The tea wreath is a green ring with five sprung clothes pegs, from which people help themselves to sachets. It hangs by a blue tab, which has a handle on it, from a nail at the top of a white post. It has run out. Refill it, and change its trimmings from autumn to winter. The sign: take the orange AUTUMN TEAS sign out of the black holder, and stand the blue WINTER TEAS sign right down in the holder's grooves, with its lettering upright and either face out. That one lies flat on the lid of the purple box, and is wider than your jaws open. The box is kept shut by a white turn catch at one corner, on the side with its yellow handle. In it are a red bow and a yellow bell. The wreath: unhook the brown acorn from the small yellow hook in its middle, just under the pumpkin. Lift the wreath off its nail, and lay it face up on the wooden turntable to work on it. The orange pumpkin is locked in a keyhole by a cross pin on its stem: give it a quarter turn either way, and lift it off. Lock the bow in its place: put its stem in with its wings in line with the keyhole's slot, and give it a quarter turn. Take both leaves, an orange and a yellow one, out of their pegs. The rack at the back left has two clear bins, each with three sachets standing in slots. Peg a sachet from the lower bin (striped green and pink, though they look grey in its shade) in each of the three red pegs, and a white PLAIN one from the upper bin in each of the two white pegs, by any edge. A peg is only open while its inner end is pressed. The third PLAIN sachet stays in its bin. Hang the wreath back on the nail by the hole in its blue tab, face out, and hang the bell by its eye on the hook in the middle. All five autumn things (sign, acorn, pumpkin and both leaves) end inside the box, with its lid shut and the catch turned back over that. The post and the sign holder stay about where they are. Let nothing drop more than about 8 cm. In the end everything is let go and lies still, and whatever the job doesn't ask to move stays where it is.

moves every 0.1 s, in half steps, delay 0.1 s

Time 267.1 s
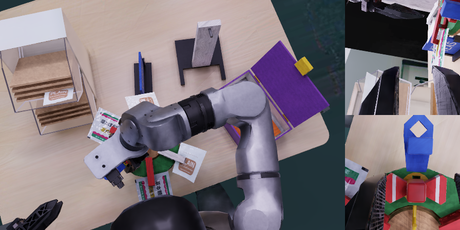C579 R478702266461588474436494576040e528659286 L448700250571501570512598487019e429670191

L498504499
L498504499
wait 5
R492516494500504500500
R486528489
R484536485500506500500
R490530490500508497500
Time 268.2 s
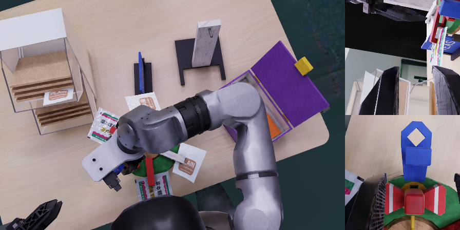C579 R476704265459588475436492577040e526660286 L448701250571502571511598486019e429670191

R493528492500506497492
R495522494498504499492
R498520493498502499495
R499520494
R499518494
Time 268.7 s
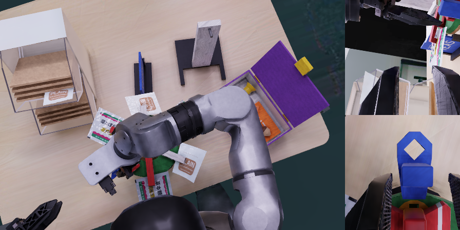C579 R474709264459588477439492579033e524664285 L448701250571502570511598486019e429670191

R499518494
R498516493
R498514493
R500510497
R501508498
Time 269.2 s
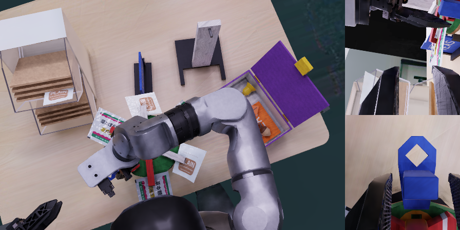C579 R473711263459588477439492579033e523666285 L448701250571502570511598486019e429670191

R502506497498500499475
R502504497498500499475
R504504495498500499486
R504504495498500499490
R502504497498500499490
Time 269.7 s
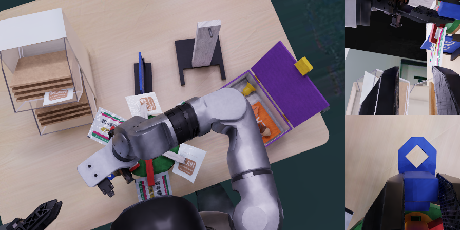C579 R473711263459588477439492579018e523666285 L448701250571502570511598486019e429670191

R502504497498500499490
R502504497
R504504495
R502504497
R502504497
R502504497
R502504497
R502504497
R502504497
R502504497
R502504497
R502504497
R502486497
R502470497
R502438497
R500414500
R513412510497508510490
R522422517493516520490
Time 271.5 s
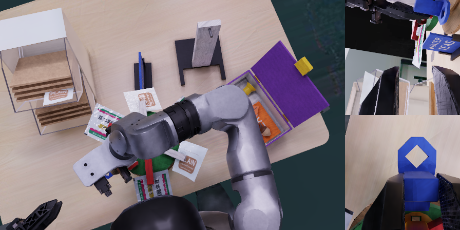C579 R473702264459588478439492579018e524661285 L448701250571502570511598486019e429670191

R533432526491524528490
R534436524491524531490e589492503
R536438528493526532490e596490496
R534438524492526534490
R531442519492524537490
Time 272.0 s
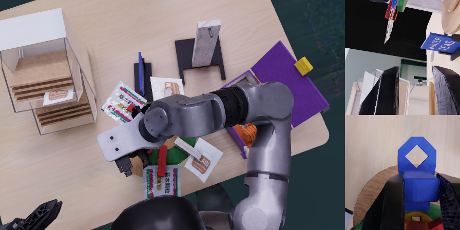C579 R481690270439578484459487590018e540659286 L448701250571502570511598486019e429670191

R530442523495524536490
R526444522499524537490
R524446524503524538490
R523450523506524538490
R522450524511524539490
